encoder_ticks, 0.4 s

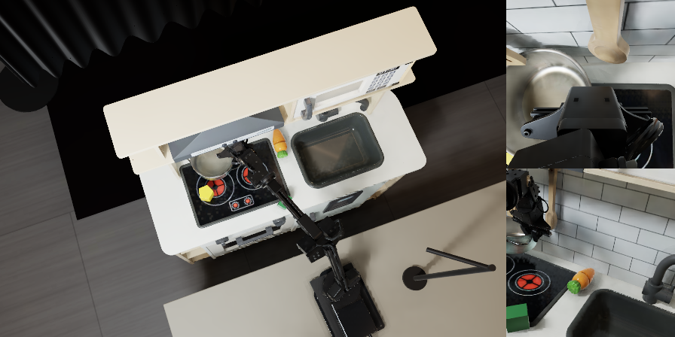R joints 17 25 -28 -3 65 22, 455 132 146, 47 10 -88, -5 -99 -14, 9. Camera 65 238 1425, 24 -10 -97, -41 -91 0
2241,2331,1728,2016,2783,2302,9

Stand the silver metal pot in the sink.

2164,2187,1915,2058,2732,2223,0
